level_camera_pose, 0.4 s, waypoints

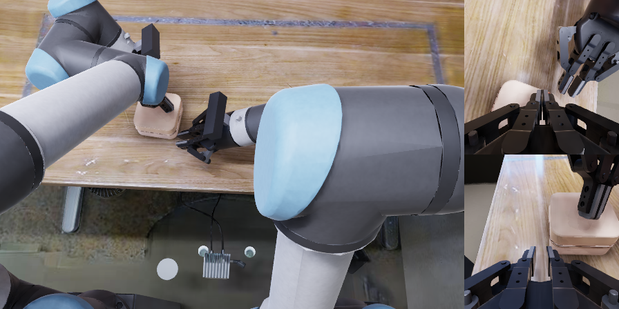R -97 847 366, -78 61 10, 13 0 99, 15. L -139 801 432, 47 84 -25, 13 -35 -93, 1. Camera 889, 1 93 36, 100 -1 0
R476712342422561510513500599015 L465700358547584475513465407001

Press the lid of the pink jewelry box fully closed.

R476712341422562510513500599015 L465700358548585476513466407000
